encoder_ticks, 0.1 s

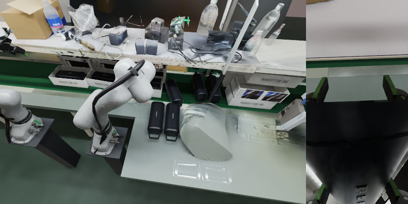R joints 81 -47 -103 -138 -112 126 -26, 516 -546 96, 36 -47 -80, 91 -1 42, 91. L joints 4 -63 6 -160 2 127 10, 351 358 403, 50 1 -87, 0 -100 -1, 91. Camera -441 -712 1004, 62 8 -78, 13 -99 0
2970,1511,873,472,772,3487,1754,91,2099,1326,2115,231,2067,3487,2159,91

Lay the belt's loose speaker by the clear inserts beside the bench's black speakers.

2924,1508,895,434,705,3511,1819,91,2099,1326,2115,231,2067,3487,2159,91
